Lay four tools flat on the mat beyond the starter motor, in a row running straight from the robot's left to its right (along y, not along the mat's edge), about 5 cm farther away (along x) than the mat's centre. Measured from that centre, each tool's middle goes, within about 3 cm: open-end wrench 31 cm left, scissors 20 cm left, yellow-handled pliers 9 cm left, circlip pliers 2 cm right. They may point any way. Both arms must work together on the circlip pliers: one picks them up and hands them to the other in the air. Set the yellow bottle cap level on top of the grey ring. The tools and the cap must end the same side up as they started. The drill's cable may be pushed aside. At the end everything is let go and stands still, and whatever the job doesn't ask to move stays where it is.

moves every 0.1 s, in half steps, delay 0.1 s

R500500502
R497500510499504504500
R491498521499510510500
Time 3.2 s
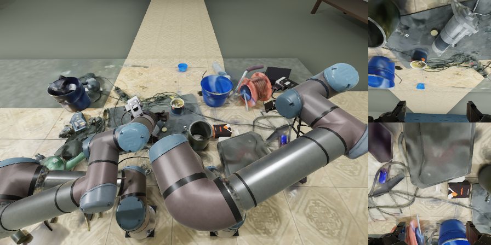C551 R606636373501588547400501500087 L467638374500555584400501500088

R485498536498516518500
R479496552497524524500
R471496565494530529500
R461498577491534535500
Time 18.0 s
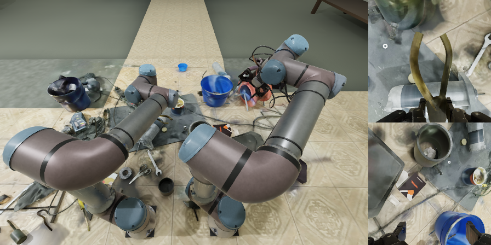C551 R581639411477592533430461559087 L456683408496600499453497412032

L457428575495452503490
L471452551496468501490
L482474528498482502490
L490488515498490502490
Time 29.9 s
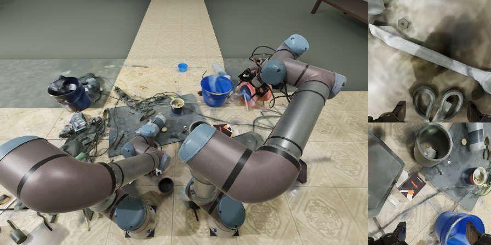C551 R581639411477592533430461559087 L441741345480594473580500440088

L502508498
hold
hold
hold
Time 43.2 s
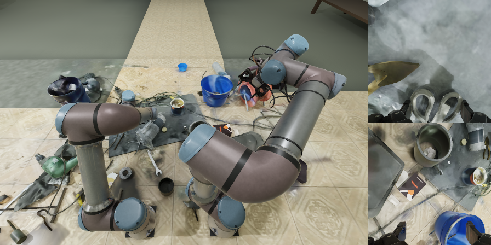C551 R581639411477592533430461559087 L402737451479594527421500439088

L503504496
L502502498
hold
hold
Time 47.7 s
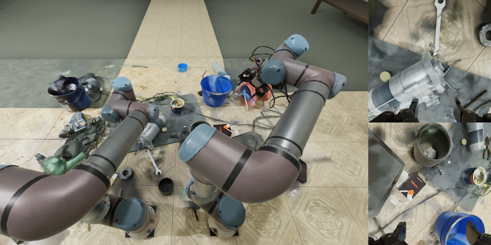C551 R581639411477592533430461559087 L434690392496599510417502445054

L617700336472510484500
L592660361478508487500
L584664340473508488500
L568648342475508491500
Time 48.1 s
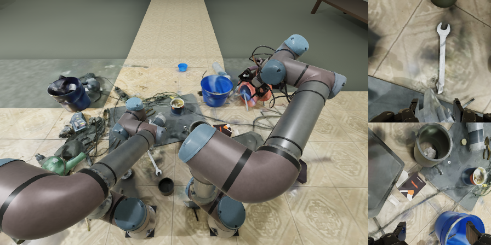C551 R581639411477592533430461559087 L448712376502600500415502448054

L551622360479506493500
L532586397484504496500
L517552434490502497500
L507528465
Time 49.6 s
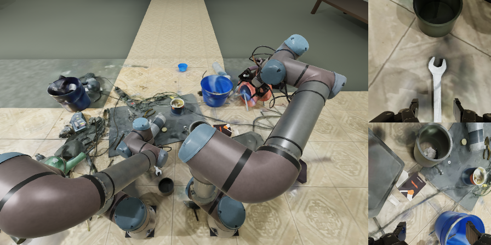C551 R581639411477592533430461559087 L456730356506599489413500450054

L488578502
L490556501
L494532499
L496516499
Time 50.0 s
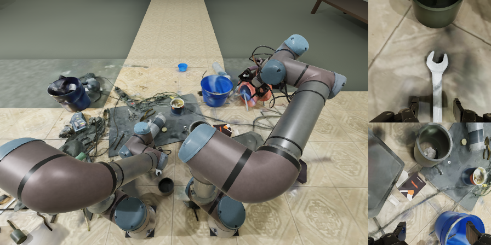C551 R581639411477592533430461559087 L455739357506599489413500450054

L498508500
L498504500
hold
hold
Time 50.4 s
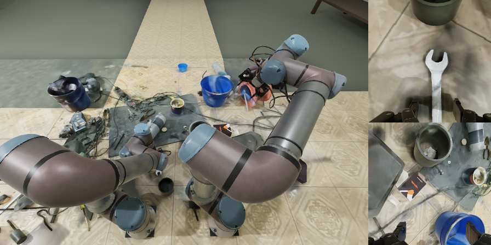C551 R581639411477592533430461559087 L454740357506599489413500450054

hold
hold
hold
hold
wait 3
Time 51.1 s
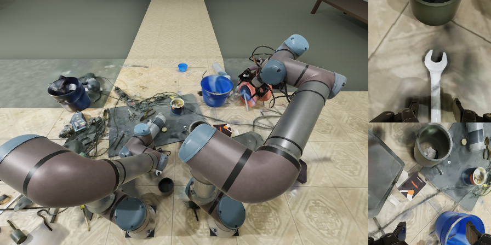C551 R581639411477592533430461559087 L454740357506599489413500450054

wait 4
L500502500
hold
L500504500
L500504500
L500504498
L500504498
L500504498
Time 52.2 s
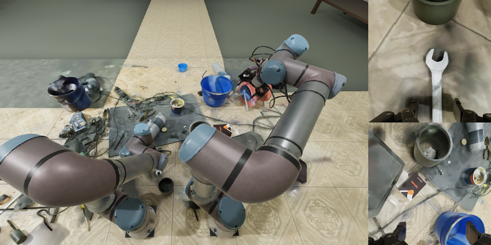C551 R581639411477592533430461559087 L454740357506599490413500450054

L498504498
L498504498
L500504498
hold
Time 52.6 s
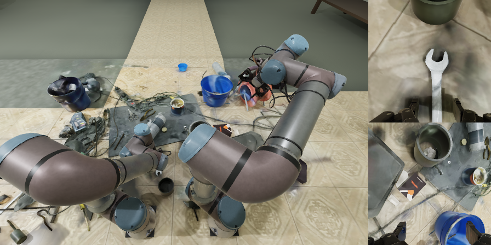C551 R581639411477592533430461559087 L454741357506599489413500450054

L500502500
L500502500
hold
L500502500
L500500500
hold
L500498500
L500496498
L498494498
L498492498
L498494498
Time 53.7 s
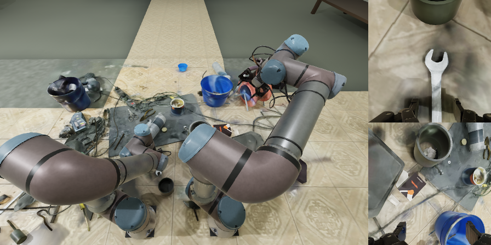C551 R581639411477592533430461559087 L454741356506599489413500450054

L498494500
L500496500
L500496502
L501494504
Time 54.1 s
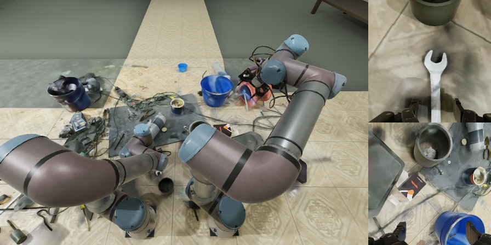C551 R581639411477592533430461559087 L454741356506599489413500450054

L501494504
L501494504
L501496504
hold
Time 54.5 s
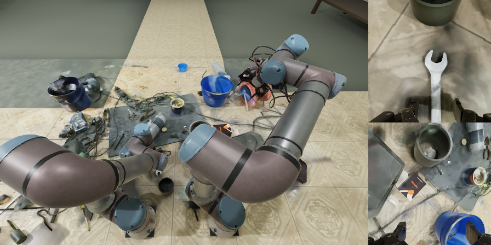C551 R581639411477592533430461559087 L454740356506599489413500450054

hold
hold
L500500500500502500460
L500500500500502500460
L500500500500502500460
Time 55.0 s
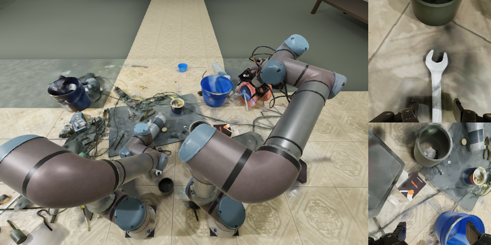C551 R581639411477592533430461559087 L454740357506599489413500451054

hold
L500500500500500500460
L500500500500500500470
L500500500500500500470
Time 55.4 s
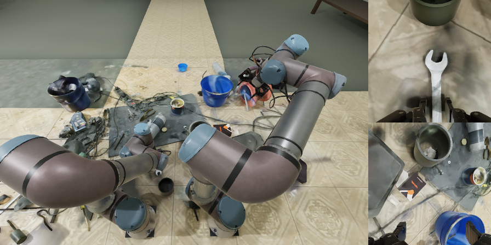C551 R581639411477592533430461559087 L454740357506599489413500451031

L500500500500500500470
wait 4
L501490494
L504480488
L499452478494498497490
L496428469486496496490
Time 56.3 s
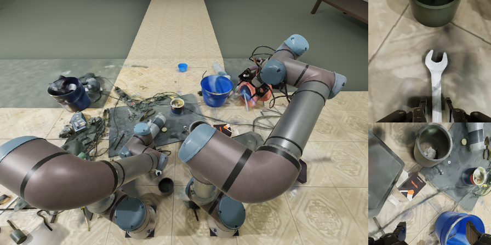C551 R581639411477592533430461559087 L454739356506599489413500451031

L476400468475494493490
L457380472465492489490
L434370479459490486490
L417366487456488484490
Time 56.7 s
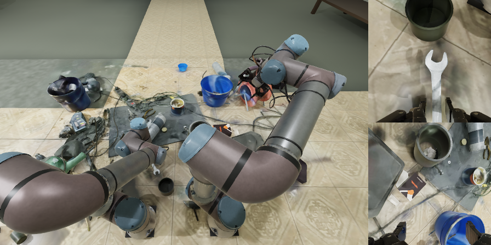C551 R581639411477592533430461559087 L452729353509598480414498449031

L404370497452488483490
L395374504452488485490
L386380511450488485490
L381384516450488485490
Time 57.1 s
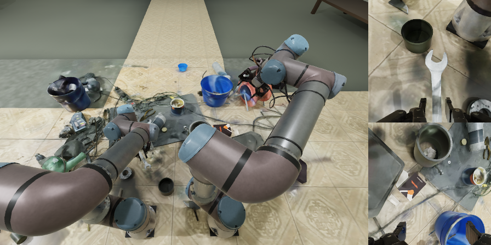C551 R581639411477592533430461559087 L439711352517590460416492446031

L408412512461492489490
L436440509473494492490
L463466503484496496490
L482484502492498497490
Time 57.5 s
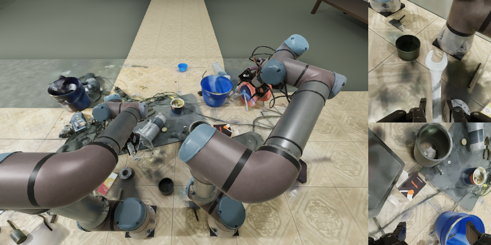C551 R581639411477592533430461559087 L429701354522582447418487445031

L492494501
L496498501
hold
hold
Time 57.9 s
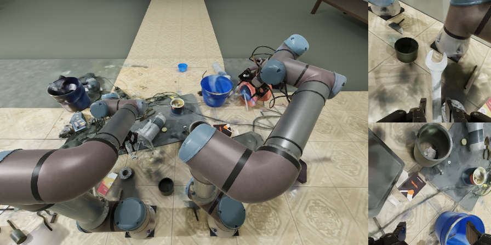C551 R581639411477592533430461559087 L428700354523581446418486445031

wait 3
L498502514502502500490
L484504556508504499490
L463510620518508500490
L435518695528514500490
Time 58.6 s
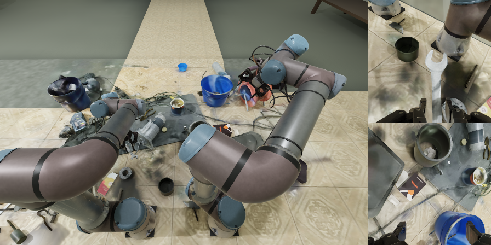C551 R581639411477592533430461559087 L427700358523582448417488445031

L404532763538520501490
L415528721532518500490
L390544758536520503490
L416534688526516502490
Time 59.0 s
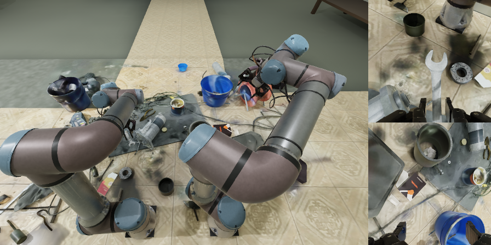C551 R581639411477592533430461559087 L418703382520588457414494449031

L388552729532518504490
L360570759537522507490
L380562714531518506490
L358578731535520511490
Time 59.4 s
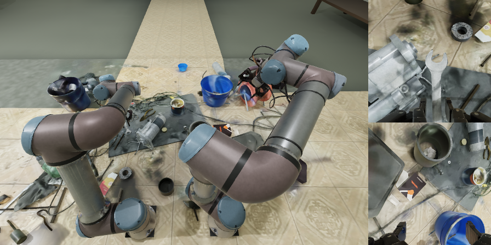C551 R581639411477592533430461559087 L403710414515594469410500457031

L393560665525514507490
L375572677527516510490
L365578673527516512490
L367580664524516513490
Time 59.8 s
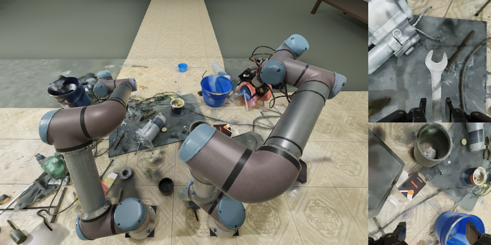C551 R581639411477592533430461559087 L391717434510597479407502463031

L385568632521514511490
L419548588513510508490
L451530552507506505490
L474516527
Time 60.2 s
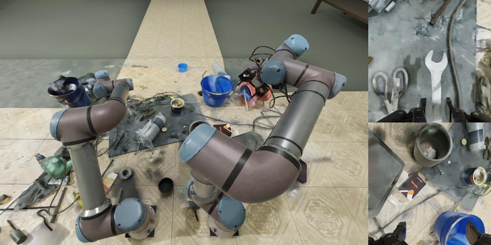C551 R581639411477592533430461559087 L377725450505599487405501468031

L486508512
L493504507
L495502503
hold
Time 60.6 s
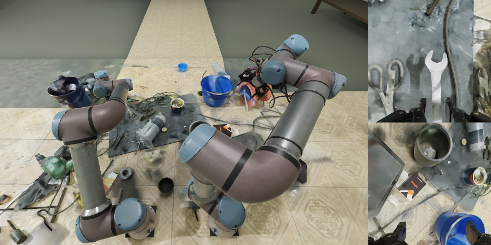C551 R581639411477592533430461559087 L375727453504599488405500469031

hold
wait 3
L502510502
L503522508
L503524508
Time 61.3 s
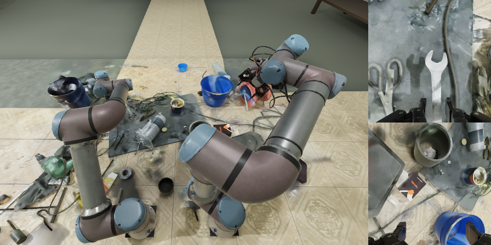C551 R581639411477592533430461559087 L375727453504599488405500469031

L503532510
L502536512
L503532510
L503532508
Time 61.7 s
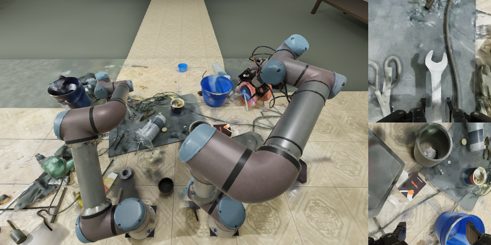C551 R581639411477592533430461559087 L375731454504599488405500469031

L503532506
L503528506
L503526505
L504522503
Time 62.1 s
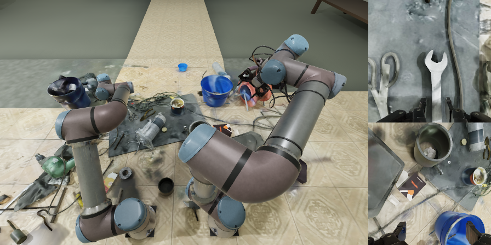C551 R581639411477592533430461559087 L375734455504599488405500469031

L504518501
L504512501500500500514
L504508499500500500514
L504506499500500500514
